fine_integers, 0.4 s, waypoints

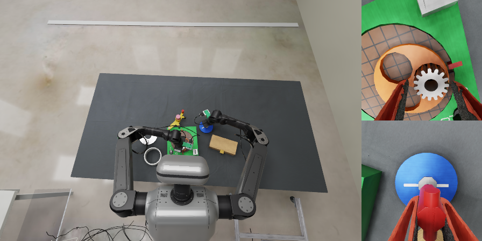R 505 -178 76, 18 6 -98, 41 -91 2, 22. L 332 13 85, -2 -17 -98, -96 27 -2, 50. Camera 78 5 1225, 37 1 -93, 3 -100 0
50533,-17830,7620,-30366,-6496,-2890,2205,33199,1301,8525,18110,-24058,1869,4997

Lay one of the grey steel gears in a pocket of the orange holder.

50516,-17852,7623,-30356,-6501,-2873,54,33132,1428,12320,18093,-24056,1798,6104
